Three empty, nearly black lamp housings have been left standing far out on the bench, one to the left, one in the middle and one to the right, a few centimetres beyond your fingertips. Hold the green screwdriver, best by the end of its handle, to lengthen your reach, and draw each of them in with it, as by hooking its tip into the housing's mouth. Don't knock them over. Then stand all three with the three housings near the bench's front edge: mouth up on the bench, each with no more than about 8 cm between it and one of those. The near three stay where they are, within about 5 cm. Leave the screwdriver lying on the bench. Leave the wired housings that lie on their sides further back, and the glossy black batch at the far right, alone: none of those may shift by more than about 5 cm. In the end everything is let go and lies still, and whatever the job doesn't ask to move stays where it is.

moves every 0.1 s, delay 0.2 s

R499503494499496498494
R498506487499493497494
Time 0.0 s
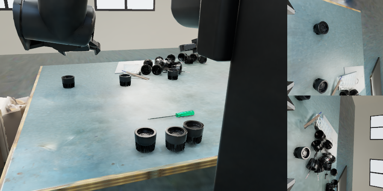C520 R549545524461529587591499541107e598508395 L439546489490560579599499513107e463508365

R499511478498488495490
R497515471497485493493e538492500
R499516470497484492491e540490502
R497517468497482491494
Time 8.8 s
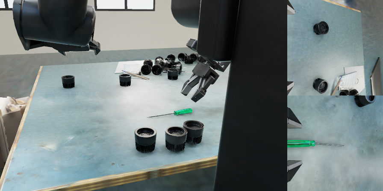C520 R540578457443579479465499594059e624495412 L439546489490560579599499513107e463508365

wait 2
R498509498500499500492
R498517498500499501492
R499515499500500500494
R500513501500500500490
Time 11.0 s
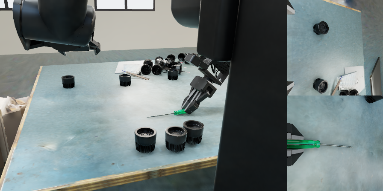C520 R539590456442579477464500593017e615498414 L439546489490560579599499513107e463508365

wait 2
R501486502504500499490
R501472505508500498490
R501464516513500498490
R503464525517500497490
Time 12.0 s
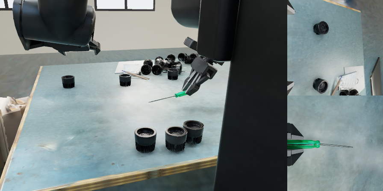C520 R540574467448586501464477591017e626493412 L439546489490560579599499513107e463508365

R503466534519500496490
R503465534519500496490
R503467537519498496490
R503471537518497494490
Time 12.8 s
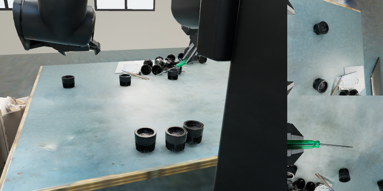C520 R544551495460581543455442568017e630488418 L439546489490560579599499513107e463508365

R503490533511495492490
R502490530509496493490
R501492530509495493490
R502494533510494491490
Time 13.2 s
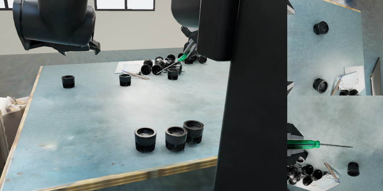C520 R546547507466578553445438556017e628486423 L439546489490560579599499513107e463508365

R503495530508495492490
R501494530508495493490
R502495535509494491490
R502495529507495492490
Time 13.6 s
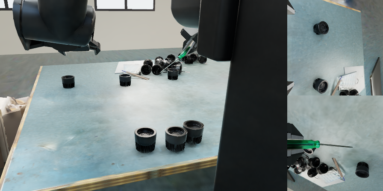C520 R548546519471575559434439544017e625484429 L439546489490560579599499513107e463508365

R502493530508495492490
R502494534510494491490
R502495530508495493490
R501495530507495492490
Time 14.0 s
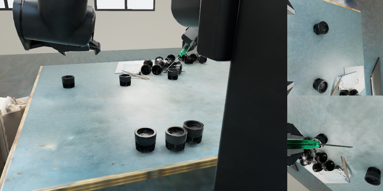C520 R549545529475572564425443534017e621482434 L439546489490560579599499513107e463508365

R502495534509494490490
R501494530508495493490
R502495529507495493490
R503495530508495491490
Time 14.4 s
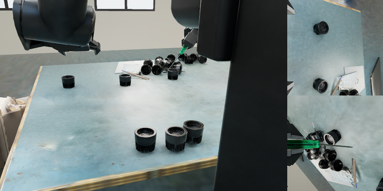C520 R551543544478566572415451519017e613479441 L439546489490560579599499513107e463508365

R502494529507496492490
R500496516504497496490
R500496513504498497490
R500498514504497496490
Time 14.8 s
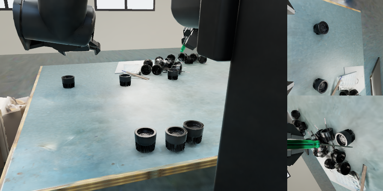C520 R552542554480562576409459510017e607476445 L439546489490560579599499513107e463508365

R500497514503497496490
R500496512503498497490
R500497510503499498490
R500498508502499498490
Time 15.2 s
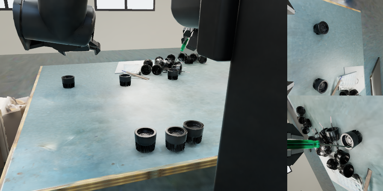C520 R553542559481559578407464504017e602475447 L439546489490560579599499513107e463508365

R500498508502498498490
R500497509502498498490
R500498508502499498490
R499497505
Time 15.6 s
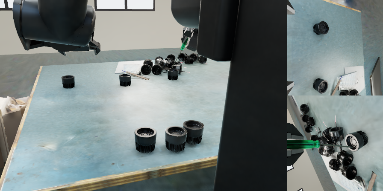C520 R553542562481557580406467501017e599474449 L439546489490560579599499513107e463508365

R498498502
R499498501
hold
hold
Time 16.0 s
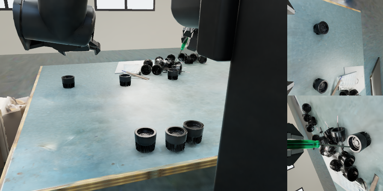C520 R553542564481557580405468501017e597473449 L439546489490560579599499513107e463508365

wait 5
R500507500
R501514500
R501517499
R501516499
R500510497
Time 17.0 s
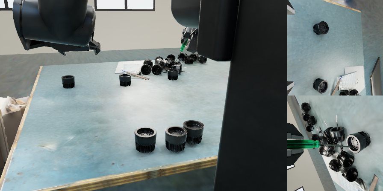C520 R553544564481556581405468500017e594474449 L439546489490560579599499513107e463508365

R498504495
R497501495
R500502495499500500490
R499501495498499500490
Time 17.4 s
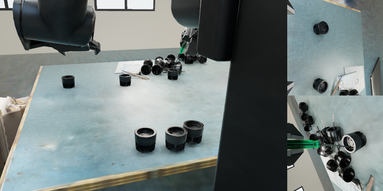C520 R552547563481556581405468500017e592475449 L439546489490560579599499513107e463508365

R499501495
R498500494498499499490
R496501492
R495500491498499500490
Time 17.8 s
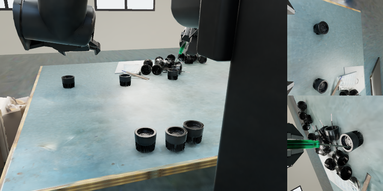C520 R551547561480557579405468499017e594475449 L439546489490560579599499513107e463508365

R495501489497498500490
R496501488497498500490
R496500487497498500490
R496501486496498500490
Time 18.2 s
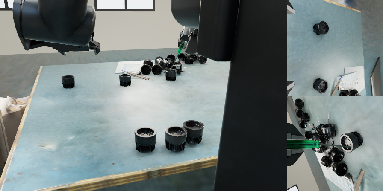C520 R548546558478560577405469497017e598475448 L439546489490560579599499513107e463508365

R497500487497498500490
R497500487497498499490
R498501486497499499490
R498500486497499500490
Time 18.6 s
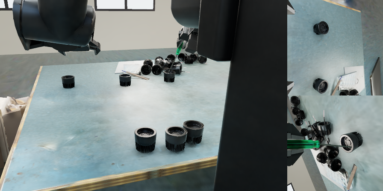C520 R546546553475563574405469495017e603475447 L439546489490560579599499513107e463508365

R498500486496498500490
R499500488497499499490
R500500490498499499490
R501504498499500500490
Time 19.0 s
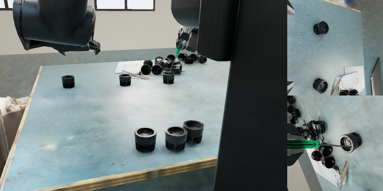C520 R544546547474567570405470494017e606474447 L439546489490560579599499513107e463508365

R504506507501502501490
R502505503501501500490
R499503495499500500490
R499502493498499500490
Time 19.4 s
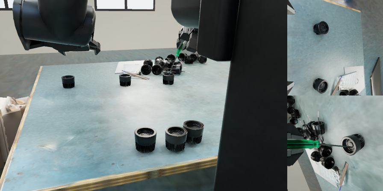C520 R545546547474566570405469494017e607475446 L439546489490560579599499513107e463508365

R501502493
R502501494498500499490
R501501493
R501500492498499500490
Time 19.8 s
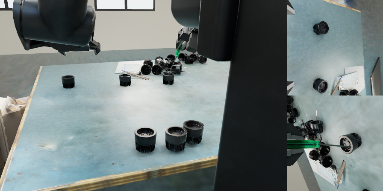C520 R544547545473568569405470493017e608475446 L439546489490560579599499513107e463508365

R501500490
R502501489497499499490
R501501487497499499490
R502499487497499499490
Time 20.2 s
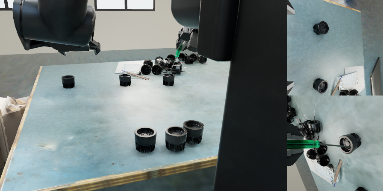C520 R543547541473570567405470492017e610474445 L439546489490560579599499513107e463508365

R502500486497499499490
R502500486497499499490
R501501485497499500490
R501501485497499500490
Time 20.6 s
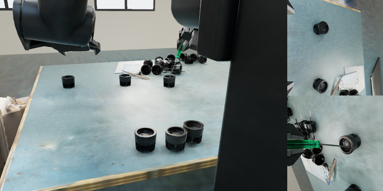C520 R543546536472572563405471492017e613474444 L439546489490560579599499513107e463508365

R502501484497499499490
R502500484
R502500485
R502501487
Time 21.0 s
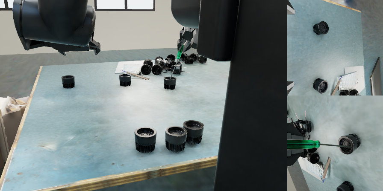C520 R543546530472575560405471491017e617474443 L439546489490560579599499513107e463508365

R502501489
R502496495
R501492500
R501484504
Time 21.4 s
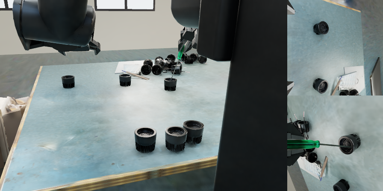C520 R543546525472575560405471491017e620474441 L439546489490560579599499513107e463508365

R501477505
R501483505
R501494503
hold
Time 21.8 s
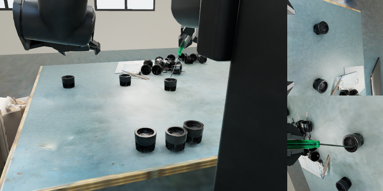C520 R543540526472575560405471491017e621472442 L439546489490560579599499513107e463508365

hold
R496501487500504503490
R490502475500508506490
R486507464498509508490
R486508463498509508490
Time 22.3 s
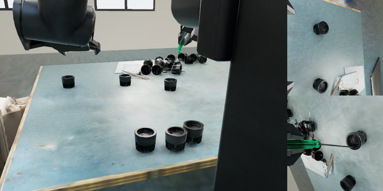C520 R543538526472574562405470493017e622472441 L439546489490560579599499513107e463508365

R487506465498509507490
R486506465498509508490
R484505464499509509490
R485507464499509508490
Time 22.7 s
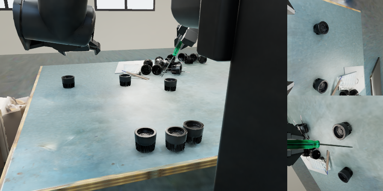C520 R537539511473571565409459508017e624480434 L439546489490560579599499513107e463508365

R485507464498509508490
R484506463498509508490
R487506468498507506490
R492506481492519519490
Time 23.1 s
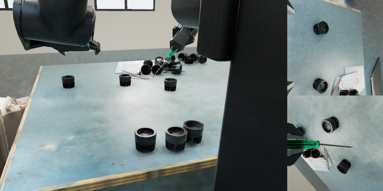C520 R531540499475568569417448520017e622488426 L439546489490560579599499513107e463508365

R498503494486533533490
R499504496484537539490
R500504496484537539490
R501504496484538538490
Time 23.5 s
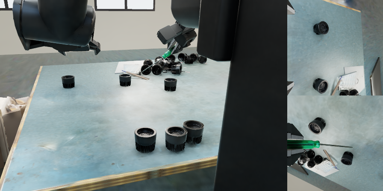C520 R528541494475567570451429551017e614498415 L439546489490560579599499513107e463508365

R500502496484538538490
R500502496484538539490
R501502497484539539490
R498513487487527525490e462504466
